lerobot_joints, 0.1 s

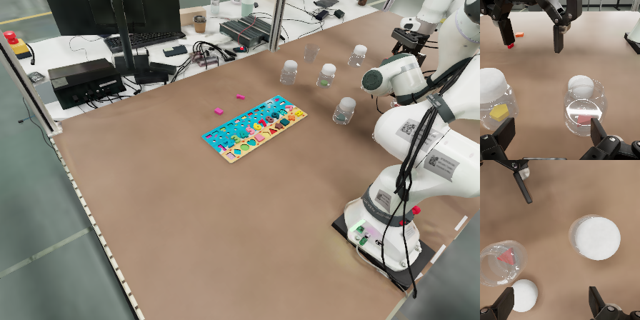R joints 11 5 31 -137 -4 143 -29, 368 -190 138, 0 1 -100, 96 -28 0, 87. L joints -87 34 31 -123 -137 131 145, 324 -76 93, 5 -88 -48, -100 -6 0, 88. Camera -45 1146 775, 48 -46 -75, -62 -78 8
{"right_j1.pos": 11.2, "right_j2.pos": 5.3, "right_j3.pos": 31.0, "right_j4.pos": -137.0, "right_j5.pos": -3.6, "right_j6.pos": 142.5, "right_j7.pos": -29.4, "right_grip.pos": 100, "left_j1.pos": -86.7, "left_j2.pos": 34.1, "left_j3.pos": 31.3, "left_j4.pos": -123.4, "left_j5.pos": -136.5, "left_j6.pos": 131.5, "left_j7.pos": 144.9, "left_grip.pos": 100}

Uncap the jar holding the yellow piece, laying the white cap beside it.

{"right_j1.pos": 11.6, "right_j2.pos": 8.1, "right_j3.pos": 30.2, "right_j4.pos": -132.9, "right_j5.pos": -5.6, "right_j6.pos": 140.2, "right_j7.pos": -24.8, "right_grip.pos": 100, "left_j1.pos": -85.8, "left_j2.pos": 36.9, "left_j3.pos": 33.1, "left_j4.pos": -120.4, "left_j5.pos": -135.0, "left_j6.pos": 129.4, "left_j7.pos": 143.0, "left_grip.pos": 100}
